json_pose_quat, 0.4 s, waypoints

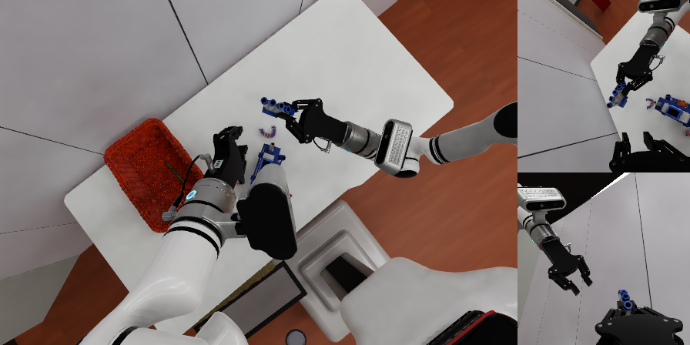R 477 -57 358, 73 56 39, 58 -81 9, 12. L 475 51 402, 42 -53 -73, -72 30 -63, 29. Camera 381 80 825, 8 -6 -100, -61 -79 0
{"right": {"position": [0.477, -0.057, 0.358], "rotation": [0.230, -0.515, -0.204, -0.800], "gripper": 0.012}, "left": {"position": [0.475, 0.051, 0.402], "rotation": [0.051, -0.470, 0.804, -0.361], "gripper": 0.029}}

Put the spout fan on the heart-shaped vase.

{"right": {"position": [0.478, -0.027, 0.362], "rotation": [0.214, -0.483, -0.306, -0.792], "gripper": 0.000}, "left": {"position": [0.473, 0.090, 0.409], "rotation": [0.062, -0.411, 0.836, -0.359], "gripper": 0.028}}
